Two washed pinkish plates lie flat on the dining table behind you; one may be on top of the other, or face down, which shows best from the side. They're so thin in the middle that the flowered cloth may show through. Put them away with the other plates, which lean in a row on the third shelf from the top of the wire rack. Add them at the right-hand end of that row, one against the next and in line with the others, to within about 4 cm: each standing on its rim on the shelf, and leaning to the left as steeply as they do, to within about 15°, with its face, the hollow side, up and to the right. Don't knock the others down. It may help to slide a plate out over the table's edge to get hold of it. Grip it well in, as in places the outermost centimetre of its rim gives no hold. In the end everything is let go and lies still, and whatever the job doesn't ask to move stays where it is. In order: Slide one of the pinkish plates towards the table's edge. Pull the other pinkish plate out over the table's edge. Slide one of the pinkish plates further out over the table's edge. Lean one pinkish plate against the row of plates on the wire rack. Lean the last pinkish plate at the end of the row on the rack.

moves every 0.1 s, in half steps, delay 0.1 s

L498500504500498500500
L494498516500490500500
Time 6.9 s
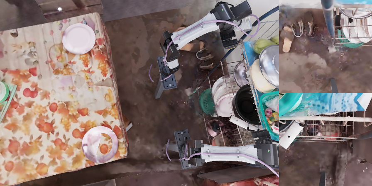C578 R633750248545589510522500402094 L606751381544589507517500401094

L486498536502480500500
L475496560504466500500
L463494580506454502500
L451490594506442502500
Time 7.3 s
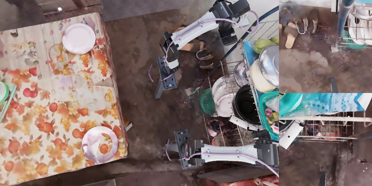C578 R633750248545589510522500402094 L604751387543590513528500404094

L435486607508432500500
L417480617510424500500
L397476621512414500500
L377470619514408500500
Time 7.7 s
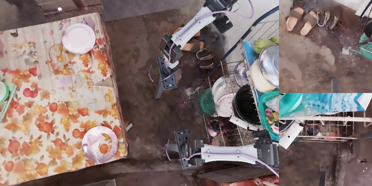C578 R633750248545589510522500402094 L593751404534590529560503420094

L357470613516402502500
L337468602516396502500
L319468586518392504500
L305464566518388504500
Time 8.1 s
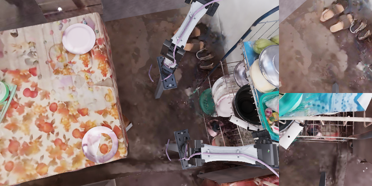C578 R633750248545589510522500402094 L569747422512587548592508462094

L294462542520386506500
L288460518520384508500
L286460490520384510500
L290458466522386512500
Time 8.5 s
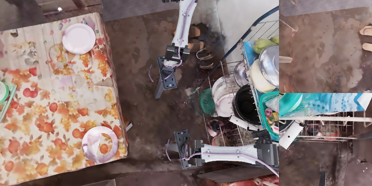C578 R633750248545589510522500402094 L536743429478583552597511523094

L299458440522388514500
L313456420522390516500
L329452404522394518500
L349450389520400520500
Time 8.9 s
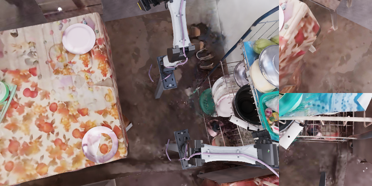C578 R633750248545589510522500402094 L504739421447576536565510575094

L369454381518406520500
L389458379514412520500
L409462381512420520500
L427464387508430520500
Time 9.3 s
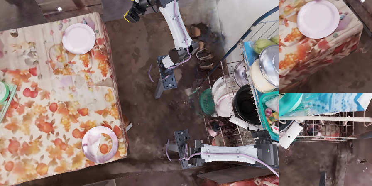C578 R633750248545589510522500402094 L484734405430570515526506596094

L445468397506438518500
L459468412506450518500
L473472430504460516500
L484478452502472512500
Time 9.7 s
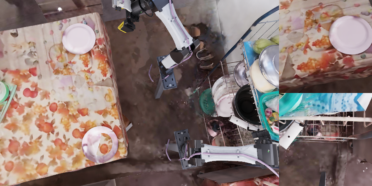C578 R633750248545589510522500402094 L473730389424564491490502599094

L492482470500484510500
L496484480500490506500
L498484484498492506500
L498484486498494506500
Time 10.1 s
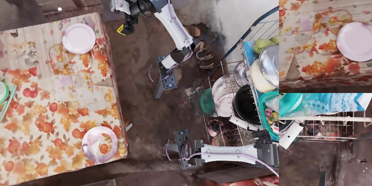C578 R633750248545589510522500402094 L472729385423562487483500599094

L500488486498494504500
L500488488498494504500
L500490488498496504500
L500494492
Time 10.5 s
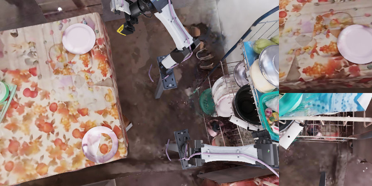C578 R633750248545589510522500402094 L471728385422561485482500598094

L500498494
hold
hold
hold
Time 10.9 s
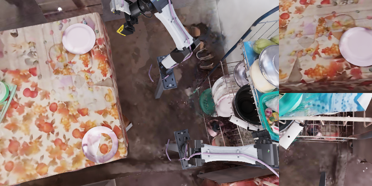C578 R633750248545589510522500402094 L471727384422560484480500598094

hold
L484514520490506498500
L468528542482514498500
L455540558474518498500
L447552573470522498500
L447552579470524498500
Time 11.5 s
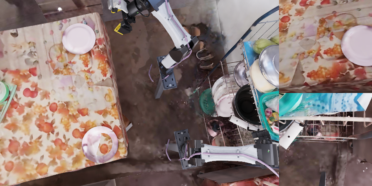C578 R633750248545589510522500402094 L467731387422560482484509598094

L451546576472524500500
L453546574472524502500
L455552574472526502500
L457552570472524502500
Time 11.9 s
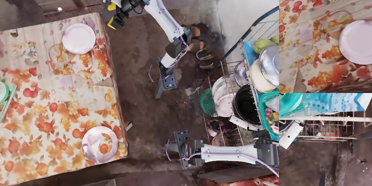C578 R633750248545589510522500402094 L461739397421559481496525597094

L459556572472524502500
L461558572470524502500
L467558568472524502500
L469562566472524502500
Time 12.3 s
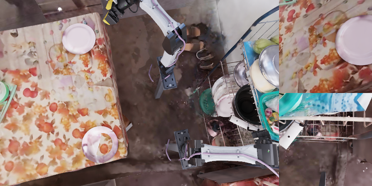C578 R633750248545589510522500402094 L455748406420557481507539592094

L471566566470524502500
L473562562472522502500
L477568562470524502500
L479572562470524502500
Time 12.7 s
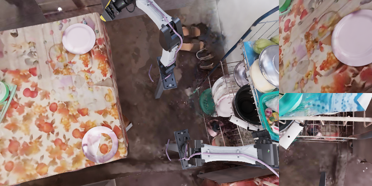C578 R633750248545589510522500402094 L452757412419555481515551584094

L483566556472522502500
L485570556472522502500
L487574554470524502500
L490568548472520502500
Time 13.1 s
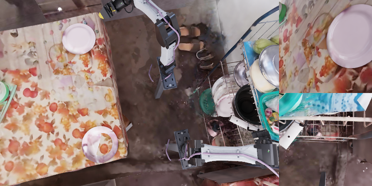C578 R633750248545589510522500402094 L449769420417553482525565572094

L494574548470522502500
L496578546470522502500
L498572540472520502500
L500576538470522502500
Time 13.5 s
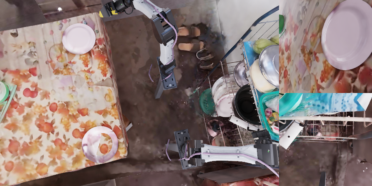C578 R633750248545589510522500402094 L448780425416550482532576557094

L502580538468522502500
L504568532474520502500
L508576532470520500500
L512580528468522502500
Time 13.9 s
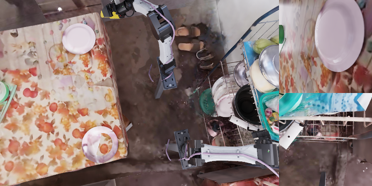C578 R633750248545589510522500402094 L449792428414548482538583540094

L510568524474520502500
L516578520470520500500
L516578520468522502500
L514562518474518502500
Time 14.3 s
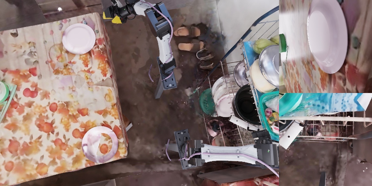C578 R633750248545589510522500402094 L451802430413546482541588523094

L516568514476516502500
L514562512482514502500
L514562510484512502500
L512550508488510502500
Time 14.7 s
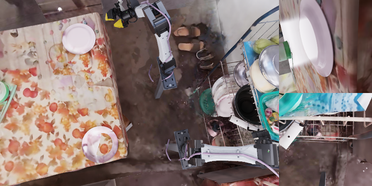C578 R633750248545589510522500402094 L453812430412543483543590508094

L508542510494508502500
L506538510
L506538510
L508542506
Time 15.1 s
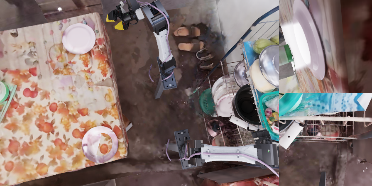C578 R633750248545589510522500402094 L453817431411542483542591503094

L510538504
L510536504
L510536506498504500500
L510536506
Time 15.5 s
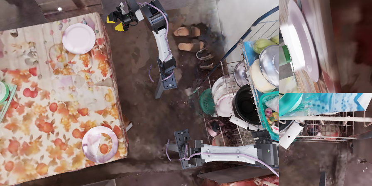C578 R633750248545589510522500402094 L453820431411542484542591503094

L510534504
L510526504
L510522502
L510520504
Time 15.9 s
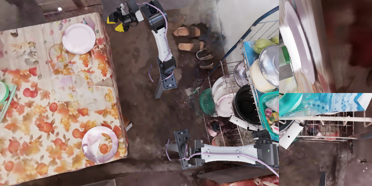C578 R633750248545589510522500402094 L453822431410541484542591502094

L510520502
L510520502
L510520502
L508518502
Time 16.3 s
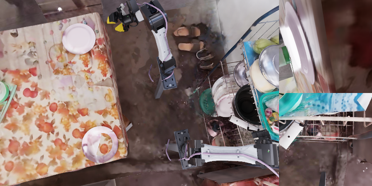C578 R633750248545589510522500402094 L453823431410541484541591502094

L506512502
L502504502
hold
hold
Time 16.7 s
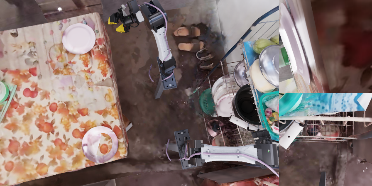C578 R633750248545589510522500402094 L454824431410541484542591501094

hold
hold
L502458490500500498460
L502418480502498498460
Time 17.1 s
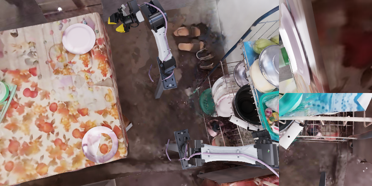C578 R633750248545589510522500402094 L454824431410541484542591501085

L494396470506492498460
L482382468514484500460
L472408458520474500460
L466432450520468498474
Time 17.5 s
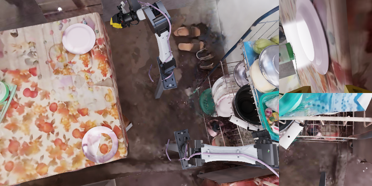C578 R633750248545589510522500402094 L454812428411542482542591504017

L463450442522462498490
L461452440526458498500
L461448438530454502500
L463448436530452504500
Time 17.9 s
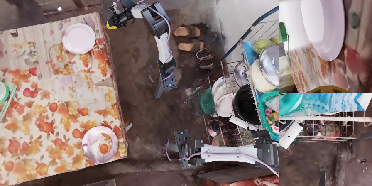C578 R633750248545589510522500402094 L448807420416545470541589520000

L469452430528452506500
L475454426526452506500
L479456422524452506500
L481454422522450508500
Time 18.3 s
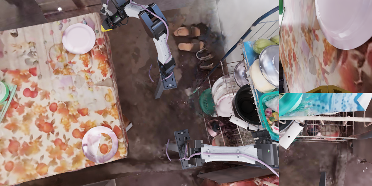C578 R633750248545589510522500402094 L442802412422548459533586539000

L485452420522450508500
L489454418520450510500
L495462418516452508500
L499468426512458506500
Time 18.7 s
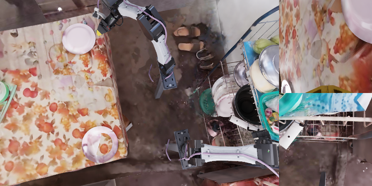C578 R633750248545589510522500402094 L438794400432550446514581557000

L501470436508464506500
L506478456504474504500
L505470448506470506500
L503462434508462508500
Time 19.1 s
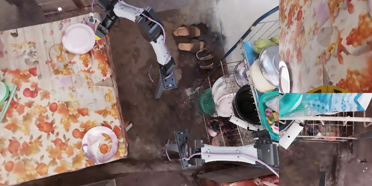C578 R633750248545589510522500402094 L437791393440551439501577563000

L501464442506468508500
L504474456502478504500
L510488478498490498500
L508490490
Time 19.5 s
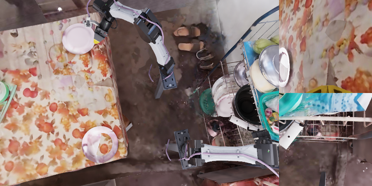C578 R633750248545589510522500402094 L436788386446552433489574566000

L506490492
L504488494
L502490494
L502492496
